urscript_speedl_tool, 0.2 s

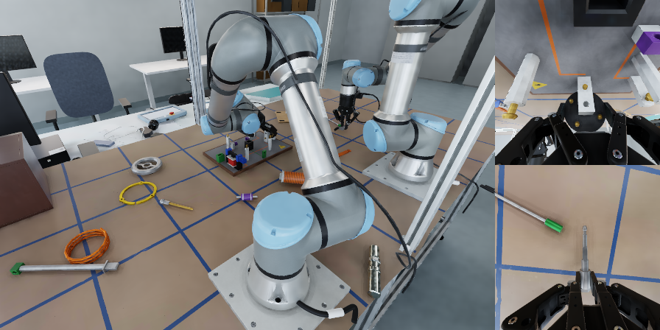R 505 528 1191, 7 100 -6, 73 -9 -67, 18. L 108 519 1116, 54 70 47, -65 -1 76, 70. Camera 579, -1 54 84, 100 1 0

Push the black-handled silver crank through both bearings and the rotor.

speedl(in_tool([-0.019, -0.082, -0.014, 0.14, 0.12, -0.93]), a=5) # right
rq_move(255) # right
speedl(in_tool([0.000, 0.000, 0.000, 0.00, 0.00, 0.00]), a=5) # left
rq_move(166) # left
